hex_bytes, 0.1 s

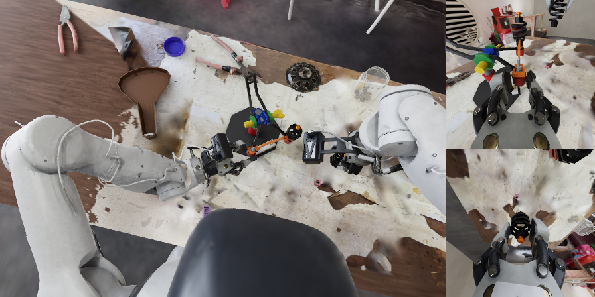R 293 644 192, -2 100 4, 14 -3 99, 40. L 82 735 241, 94 2 35, 35 6 -94, 27. Camera 868, 0 95 32, 100 0 0

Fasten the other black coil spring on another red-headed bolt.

800800800800800800FFF7FF7FF7FC800800800FFF
